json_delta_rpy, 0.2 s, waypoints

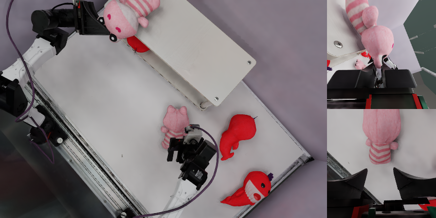R 376 -154 103, 11 50 -86, 72 -64 -28, 84. L 457 307 381, 67 -71 20, -40 -12 91, 12. Camera 394 -41 1191, 4 5 -100, 75 -66 0

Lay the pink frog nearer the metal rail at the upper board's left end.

{"right": {"position": {"x": 0.1, "y": -0.1, "z": -1.0}, "rotation": {"roll": -0.2, "pitch": -0.4, "yaw": -0.1}}, "left": {"position": {"x": -1.1, "y": 4.9, "z": -20.3}, "rotation": {"roll": 1.5, "pitch": -2.3, "yaw": 0.3}, "grip": 0.00}}
